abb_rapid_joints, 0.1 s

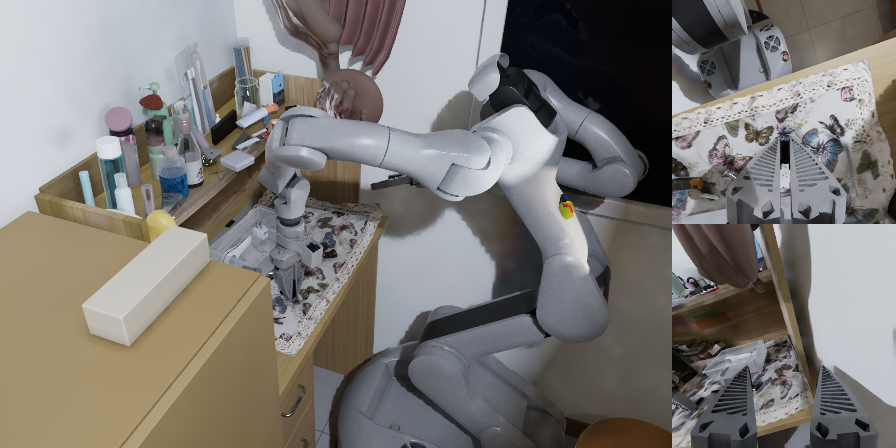R joints -127 18 9 -164 14 -24 15, 327 -264 174, 91 0 -41, -12 -96 -27, 118. L joints -60 25 143 -98 26 -33 -32, 446 133 20, 3 -1 -100, 33 94 1, 14. Camera -124 1236 1090, 31 -77 -56, -93 -37 0
T_ROB_R: MoveAbsJ [-126.7,18.1,9.3,-163.9,14.1,-24.3,14.6], vmax, fine, tool0;
T_ROB_R: g_MoveTo 118.4;
T_ROB_L: MoveAbsJ [-59.9,25.5,142.5,-97.9,25.6,-33.1,-32.0], vmax, fine, tool0;
T_ROB_L: g_MoveTo 14.0;

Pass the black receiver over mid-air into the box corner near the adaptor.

T_ROB_L: MoveAbsJ [-62.0,26.2,142.4,-99.2,24.4,-34.1,-32.8], vmax, fine, tool0;
T_ROB_L: g_MoveTo 9.8;
